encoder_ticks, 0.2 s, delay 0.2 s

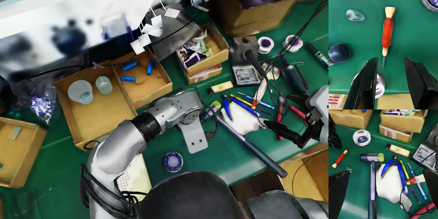R joints 24 -64 -96 -36 59 85 63, 174 -278 207, 75 31 -59, 39 -92 0, 82. L joints -116 12 -93 28 -13 -18 -78, 251 -84 62, 0 -3 -100, 0 100 -3, 30. Camera 107 27 651, 34 -12 -93, -34 -94 0
2318,1316,957,1635,2716,3013,2769,82,726,2184,988,2366,1904,1842,1161,30

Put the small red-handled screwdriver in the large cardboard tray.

2318,1316,957,1635,2716,3013,2769,82,701,2147,944,2383,1871,1801,1176,30
